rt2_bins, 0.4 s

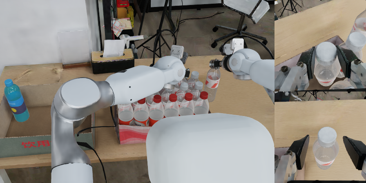R 783 -348 228, 78 -6 -62, -8 -100 0, 52. L 741 -176 232, 71 -36 -61, -45 -89 1, 32. Camera -178 116 986, 73 -8 -67, -11 -99 0

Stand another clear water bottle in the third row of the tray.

0 139 127 118 127 128 127 229 128 127 123 128 128 130 118
